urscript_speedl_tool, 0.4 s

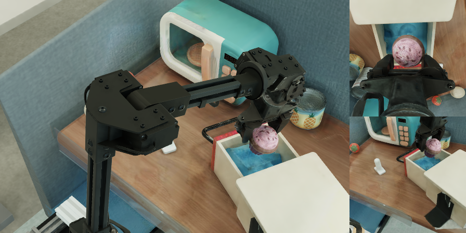R 137 632 551, -11 98 17, -93 -4 -37, 47. Camera 763, 0 74 68, 100 0 0

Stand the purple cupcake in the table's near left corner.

speedl(in_tool([0.003, -0.003, -0.003, 0.00, 0.00, 0.00]), a=5)
rq_move(65)
